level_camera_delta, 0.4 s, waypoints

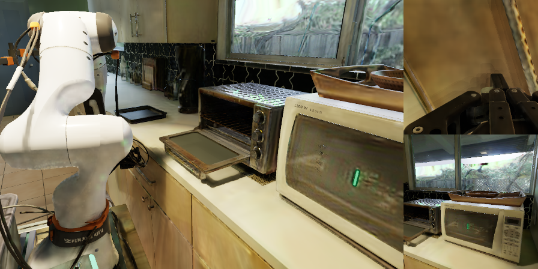R -277 537 1091, 64 64 43, -70 71 -1, 1. Camera 685, 0 34 94, 100 0 0

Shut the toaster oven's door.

R497456436493494490499
